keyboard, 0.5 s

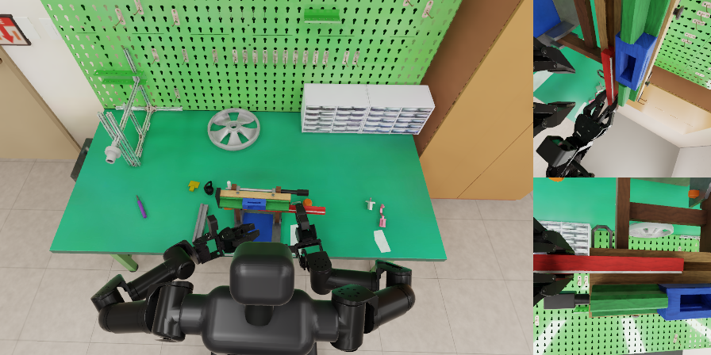R 128 1202 619, -20 -4 98, -1 -100 -5, 25. L -54 1216 528, 88 10 45, 45 -45 -77, 39. Camera 1428, 0 84 54, 100 0 0

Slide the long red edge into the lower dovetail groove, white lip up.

R> a12 w1 x4
